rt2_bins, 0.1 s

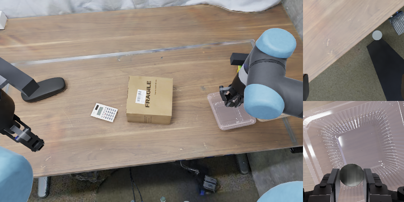R 437 -309 104, 0 1 -100, -19 -98 -1, 22. L 326 255 302, -2 0 -100, -65 -76 1, 85. Camera 135 8 772, 45 -7 -89, -12 -99 1

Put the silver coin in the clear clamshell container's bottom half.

0 128 128 128 128 128 128 255 128 128 128 128 128 128 0
